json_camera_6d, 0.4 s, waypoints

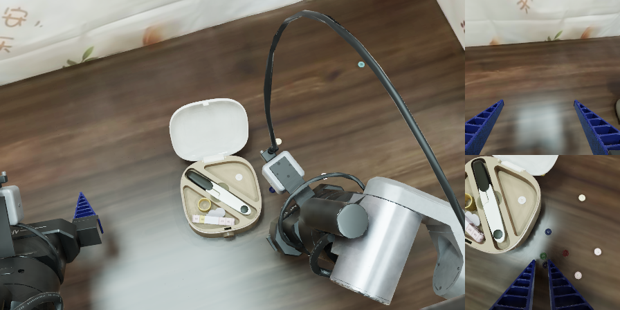R 84 89 880, -30 -4 95, 79 -58 22, 20. L -260 67 793, -13 -56 82, 99 -17 4, 103. Camera 881, 0 -35 -94
{"right": {"position": [0.084, 0.089, 0.880], "rotation": [-0.543, -0.815, -0.203, 0.785, -0.578, 0.222], "gripper": 0.020}, "left": {"position": [-0.260, 0.067, 0.793], "rotation": [-0.112, -0.811, -0.574, 0.985, -0.165, 0.042], "gripper": 0.103}}

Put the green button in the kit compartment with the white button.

{"right": {"position": [0.085, 0.090, 0.896], "rotation": [-0.543, -0.816, -0.199, 0.787, -0.577, 0.218], "gripper": 0.021}, "left": {"position": [-0.260, 0.067, 0.793], "rotation": [-0.112, -0.811, -0.574, 0.985, -0.165, 0.042], "gripper": 0.103}}
